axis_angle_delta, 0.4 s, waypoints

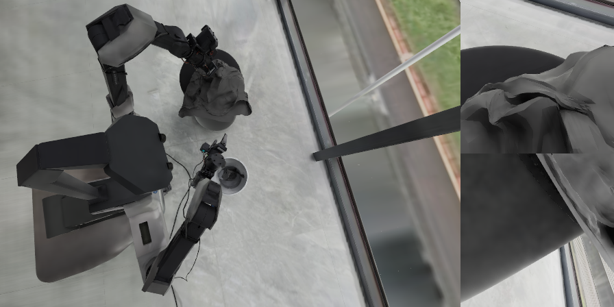R 348 114 425, 53 74 -41, 65 -5 76, 79. L 416 404 537, 45 15 -88, 32 -95 0, 0. Camera 331 -94 1205, 5 16 -99, 95 -31 0

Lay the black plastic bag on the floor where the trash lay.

right position: -0.5 2.3 2.3; rotation: -0.07 -0.81 0.58 17.7; gripper: 8.0
left position: 0.0 0.0 0.0
